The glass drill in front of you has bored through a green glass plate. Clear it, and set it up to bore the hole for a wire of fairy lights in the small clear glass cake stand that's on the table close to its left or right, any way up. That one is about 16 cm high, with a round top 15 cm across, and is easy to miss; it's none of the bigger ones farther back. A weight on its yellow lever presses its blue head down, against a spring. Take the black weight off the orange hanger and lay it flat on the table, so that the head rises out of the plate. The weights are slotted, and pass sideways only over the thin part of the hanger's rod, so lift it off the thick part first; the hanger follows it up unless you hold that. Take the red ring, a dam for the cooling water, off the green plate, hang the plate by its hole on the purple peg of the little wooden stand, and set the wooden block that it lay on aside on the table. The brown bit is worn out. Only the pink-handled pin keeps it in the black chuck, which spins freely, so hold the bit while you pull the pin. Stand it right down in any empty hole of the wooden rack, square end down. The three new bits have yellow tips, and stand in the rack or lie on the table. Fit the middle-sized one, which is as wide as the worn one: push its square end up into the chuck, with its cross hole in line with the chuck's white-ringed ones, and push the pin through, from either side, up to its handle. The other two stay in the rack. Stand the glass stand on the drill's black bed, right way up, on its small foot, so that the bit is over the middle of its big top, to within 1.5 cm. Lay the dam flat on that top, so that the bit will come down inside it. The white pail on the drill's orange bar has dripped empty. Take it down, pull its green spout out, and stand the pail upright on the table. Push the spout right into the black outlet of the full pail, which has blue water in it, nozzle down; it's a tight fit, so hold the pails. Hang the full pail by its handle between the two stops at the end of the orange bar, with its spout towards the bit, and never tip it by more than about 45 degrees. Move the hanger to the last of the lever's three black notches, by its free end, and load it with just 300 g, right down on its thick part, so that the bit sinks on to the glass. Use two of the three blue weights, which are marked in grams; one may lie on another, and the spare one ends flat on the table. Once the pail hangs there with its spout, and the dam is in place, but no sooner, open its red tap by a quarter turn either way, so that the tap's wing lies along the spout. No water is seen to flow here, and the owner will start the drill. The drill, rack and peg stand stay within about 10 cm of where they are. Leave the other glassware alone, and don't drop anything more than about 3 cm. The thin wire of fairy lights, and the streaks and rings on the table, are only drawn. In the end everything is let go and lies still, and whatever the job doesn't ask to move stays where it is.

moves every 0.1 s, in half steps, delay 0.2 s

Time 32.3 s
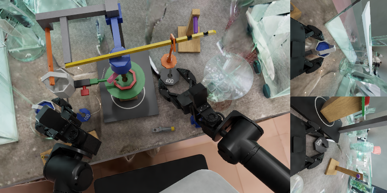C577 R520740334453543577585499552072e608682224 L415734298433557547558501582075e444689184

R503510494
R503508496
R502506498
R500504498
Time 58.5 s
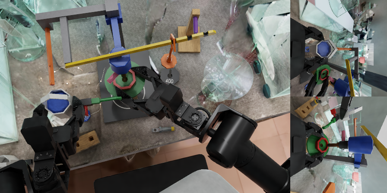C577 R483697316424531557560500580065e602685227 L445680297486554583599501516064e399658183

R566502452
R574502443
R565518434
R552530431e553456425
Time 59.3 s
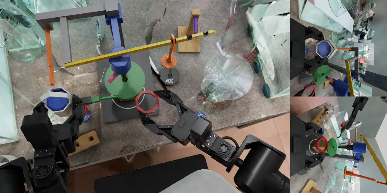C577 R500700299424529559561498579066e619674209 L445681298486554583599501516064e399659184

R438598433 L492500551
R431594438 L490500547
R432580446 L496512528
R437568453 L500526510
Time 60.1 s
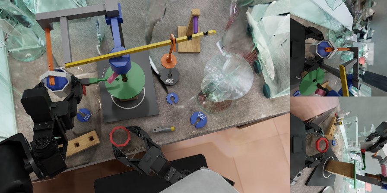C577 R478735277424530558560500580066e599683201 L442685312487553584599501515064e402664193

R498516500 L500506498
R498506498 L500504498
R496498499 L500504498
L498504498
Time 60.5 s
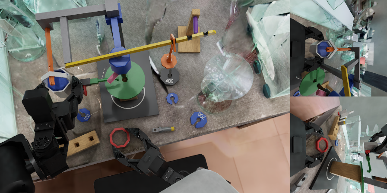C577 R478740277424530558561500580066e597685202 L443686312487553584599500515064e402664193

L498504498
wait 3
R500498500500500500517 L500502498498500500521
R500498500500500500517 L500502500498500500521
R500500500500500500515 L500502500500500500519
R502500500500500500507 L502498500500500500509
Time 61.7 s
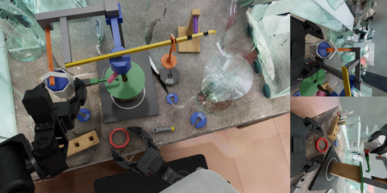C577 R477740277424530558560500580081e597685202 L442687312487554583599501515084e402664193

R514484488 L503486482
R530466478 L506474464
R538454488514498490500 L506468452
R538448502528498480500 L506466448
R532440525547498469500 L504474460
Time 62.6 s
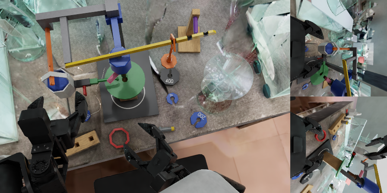C577 R489724281431526568553454571081e608679202 L445679300487554584599500515084e398658186

R525436545564496458460e509498518
R528442543562498457460
R524442542560498457470
R519450535552498464484
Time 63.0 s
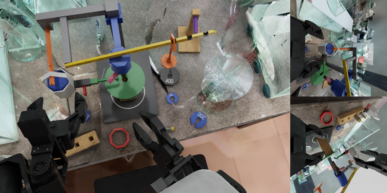C577 R495711290437513576529413539051e611679206 L445679300487554583599500515084e398658186

R517458531543498470492
R513476520530500478500
R510484516521500485500
R503496507509500491500
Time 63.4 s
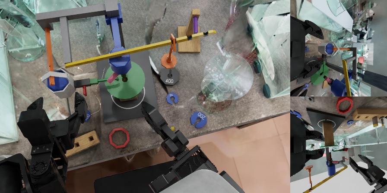C577 R499701297438501578505400505029e614678212 L445679300487554583599500515084e398658186

R501500504
hold
hold
hold
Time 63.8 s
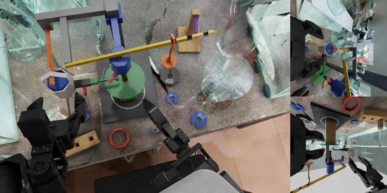C577 R500699299438499578500400499029e614678214 L445679300487554583599500515084e398658186

R490502515
R477502527
R472500536
R472500538498498500500
R479500531
R486496524
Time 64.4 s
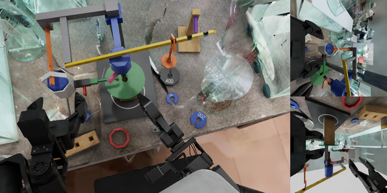C577 R495700304437500578500400500029e610681216 L445679300487554583599500515084e398658186

R492500513500500500471
R497500506500500500471
R500500502500500500480
R502502500500500500495
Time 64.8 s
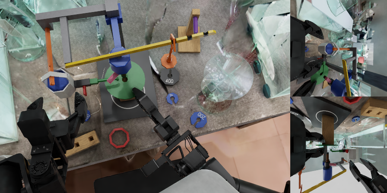C577 R492700307437500578500400500013e607682219 L445679300487554583599500515084e398658186

R502502500500500500495
R500502500500502500495
R502496500
R502492500
R526490514
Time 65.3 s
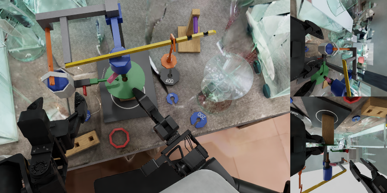C577 R492700308437500578500400499006e608682219 L445679300487554583599500515084e398658186

R552488529
R576484545496500499494
R581482548488502500494
R581476548468504499494e565448512
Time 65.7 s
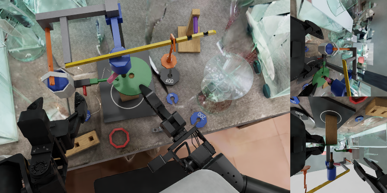C577 R499699311437502578500400502006e613679220 L445679300487554583599500515084e398658186

R574472542450506498494
R578466545444508497494
R574462544444506497494
R574456546448506498494
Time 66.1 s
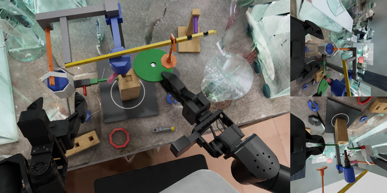C577 R515698320440527575499405533006e625669225 L445679300487554583599500515084e398658186

R575448553450508498494
R576450557448508498494 L521514493506500501506
R576448559450508498494 L541528484510498502506
R573456564450510498494 L584558469510500500505
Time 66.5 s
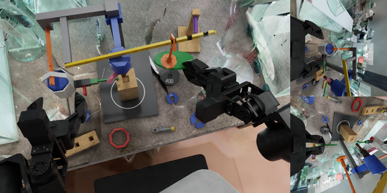C577 R530695326444560557498431572006e631660235 L444678300486552584599501516085e400659185

R564464565448510498494e472474601 L603568464514500500500
R543484572446510497494 L624584471515502496500
R520500574446510497494 L626590488515500496500
R502512563454506499494 L619594515514500498500
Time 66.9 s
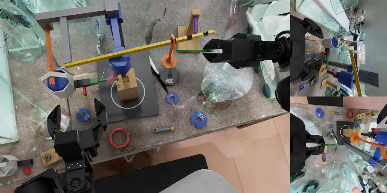C577 R545691336448581528501467595006e627656252 L457686297482539590598503519090e412671180

R493516558464506498494 L611588538514500500500
R491516541474504498494 L588572545514500502500
R493508529484502499494 L572556542512500502500e577536525
R497502516494502499494 L546538530508500501500e556522517
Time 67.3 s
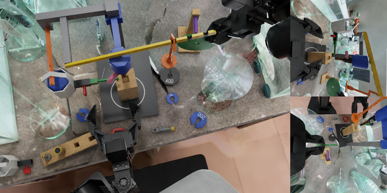C577 R546695346450587503505500600006e615652271 L478701302480526594598501521090e430684179

R499500508 L534528518
Re506488503 L517514509
Re506488503 L510504502
R504496503 L504500501
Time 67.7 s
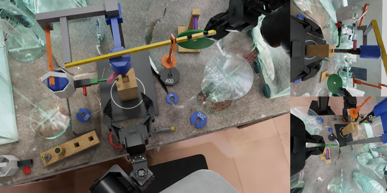C577 R545696349450587499506505600006e611650275 L486708308479521595598501521090e440688183

L504500501
L504500499
L504502499
L504502499
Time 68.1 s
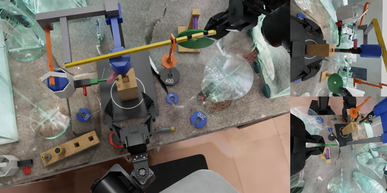C577 R545696349451587499507505600006e612649275 L486708308479521596598500521090e441688183

hold
hold
hold
hold
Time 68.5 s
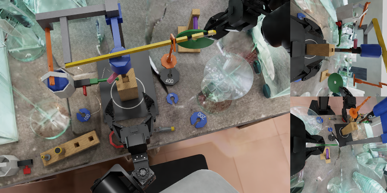C577 R545696349450587499506505600006e611649275 L487708308479521596598500521090e441689184

R502504512502496500494 L499504518
R504508527506494501494 L496508538
R503508529 L489508553
R502504527 L489508555
R500502526 L491506543
R501502529 L491504533
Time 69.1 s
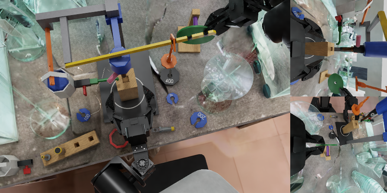C577 R546697353450587500504502600006e610648277 L487710315480521596598500520090e443690188

R504504527e489484517 L493502517502500502460
R502504525e489482517 L495498507502500502460
R503502517 L498500502500500500460
R501500508 L498500502500500500460
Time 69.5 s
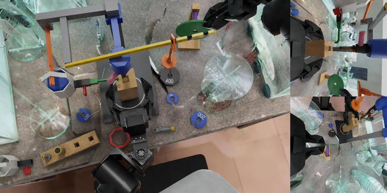C577 R546697358450586500503502600006e607647279 L486711320480521596598501520076e444690192

L498500502500500500460
L498500502500500500460
L498492500500500500460
L498486500
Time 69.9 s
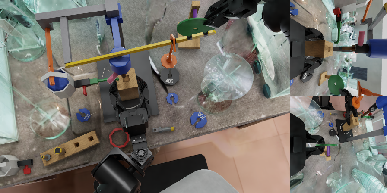C577 R546697360450587500504502600006e607645280 L486711320480521596598501520060e444690192

L500484476
L501480454
L470488461500494500490
L432492479502490500490
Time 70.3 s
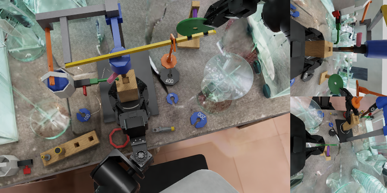C577 R546697360450587500504502600006e606645280 L485710319480521596598501521060e443690191

L391492495502486500490
L374492500502484500490
L366488503504484501490
Re506488501 L366490501502484500490
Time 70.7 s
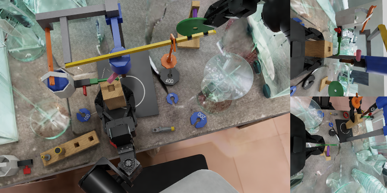C577 R546697360450587500504502600006e606645280 L471710313474522594596501527060e436687184

Re508488501 L364490500502484502490e475482468
R506500499 L366486503504484503490e485486469
L372490500502482500490
L385492500502484500490
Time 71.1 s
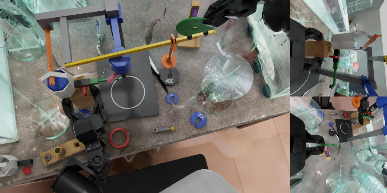C577 R546697360450587500504502600006e607644281 L446710313464522591593501536060e428683179

L419502501504490503490
L445516499502494502490
L476524500
L488520500
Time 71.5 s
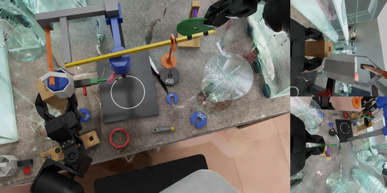C577 R546697360450587500504502600006e607644281 L427711313457522588590501544060e425681176

L498508502
Le512506498
Le511506498
hold
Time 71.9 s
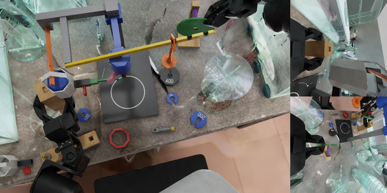C577 R546697360450587500504502600006e607644281 L424715313456521587589501545060e426681176

hold
hold
R499500494 L500498500502500500519
R498500488 L500498500502500500519
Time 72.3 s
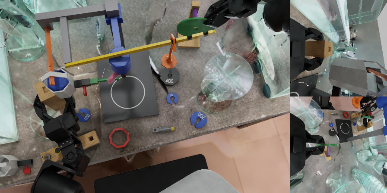C577 R546697360450587500504502600006e608644280 L424715313456521587589501545060e427682176

R497502483 L498498500500498500517
R497502483 L498500500500498500508
R499500484 L511490482
R499500484 L520482461
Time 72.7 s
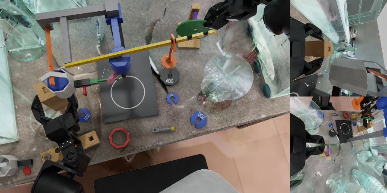C577 R546697358450587500504502600006e609644279 L424714312455521587589501545077e427682175

R497502481 L529480446
R497502479 L532480440
R498502486 L526486453
R499502494 L519492469
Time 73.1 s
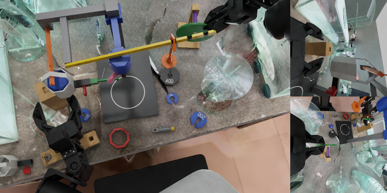C577 R546697355450587501504501600006e611645278 L427711306455520587589501546078e427680171

R499502496 L508496485
R498502498 L505500493
R498502498
R498502498
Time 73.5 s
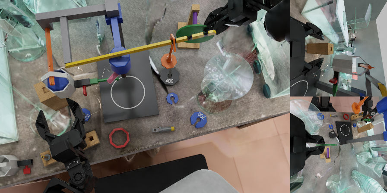C577 R546697354450587501504501600006e612645277 L431709300455521587589501546078e426678166

R497502495
R496502497
R498500498
hold
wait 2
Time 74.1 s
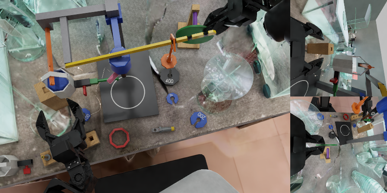C577 R545697354450587500504502600006e612645277 L431709299455521587589501546078e426677166

R499494508498502500494
R498488514496504499494
R497490518
R499496518
R501500516
R501500516
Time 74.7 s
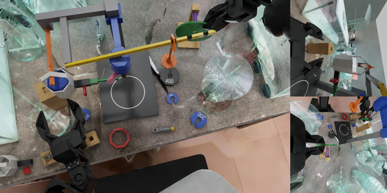C577 R545696356450587499506504600006e610644279 L431709299455521587589501546078e426677166

R501500516
R499500516
R500500510
R499500504
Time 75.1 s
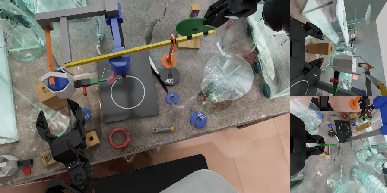C577 R546696359450587499506504600006e607643281 L431709299455521587589501546078e426677166

hold
hold
R500502510
R501504518
R503504521
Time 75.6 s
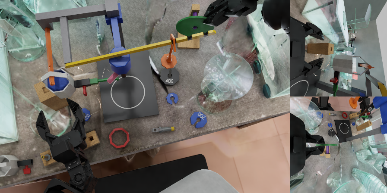C577 R546696360450587499506504600006e606643282 L431709299455521587589501546078e426677166

R503504519498502500494
R502504511498502500519
R501504504500502498519
R502504500500500498515
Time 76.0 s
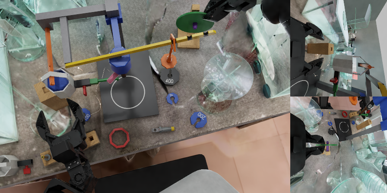C577 R546696364450587499506504600007e603642284 L431709299455521587589501546078e426677166

R500502500500500500506
hold
hold
hold
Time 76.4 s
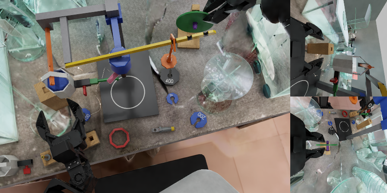C577 R546696364450587500506504600022e603642284 L431709299455521587589501546078e426677166

hold
R512480500
R524460500
R529440497502502502500
R524434488503502507500
R493438458509506522500
R466448432511512534500
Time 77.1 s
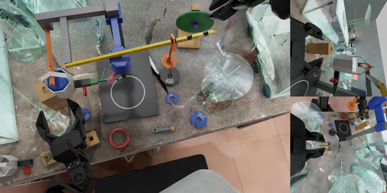C577 R550688363449586500507505600023e607640282 L431709299455521587589501546078e426677166

R452456405511512542500e588540405
R449452399513514545500e582546392
R454454395513516545500
R450454395513514547500
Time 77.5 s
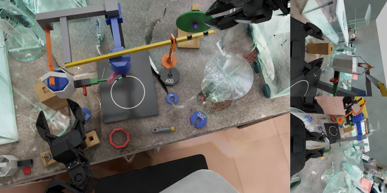C577 R541676350428569512516500599023e621646268 L431709299455521587589501546078e426677166

R452458397511514544500
R451456401509514544500
R461464417508512538500
R469470430507510532500
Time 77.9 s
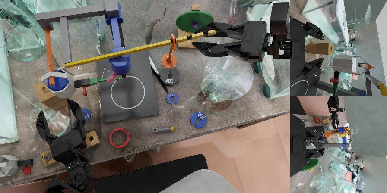C577 R530665330412540526527497596023e628660244 L431709299455521587589501546078e426677166

R477480452505508521500
R485488467502506512500
R494492485503502507500
R499498496
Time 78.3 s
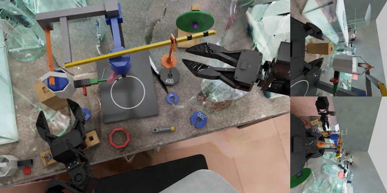C577 R524659318408520534534499594023e623671226 L431709299455521587589501546078e426677166

hold
hold
hold
hold
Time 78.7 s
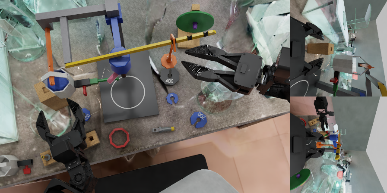C577 R524658317408518535535499594023e622673224 L431709299455521587589501546078e426677166

R483502503
R470506509
R463504514
R463506516
R470504511
R476502508498500500500
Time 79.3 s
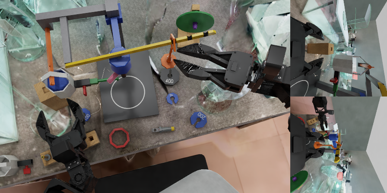C577 R518660319408518535535499594023e620674228 L431709299455521587589501546078e426677166

R487500506498502500477
R495496503500500500477
R498496500502500500485
R498498500502500500494
